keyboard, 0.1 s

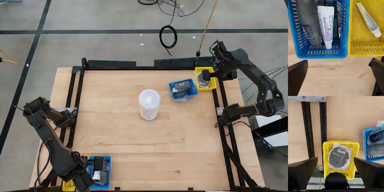R 399 873 485, 0 100 6, -100 0 -4, 79. L -266 860 40, -1 100 5, -100 -1 -3, 79. Camera 1011, 0 91 41, 100 0 0

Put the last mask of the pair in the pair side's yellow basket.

esc
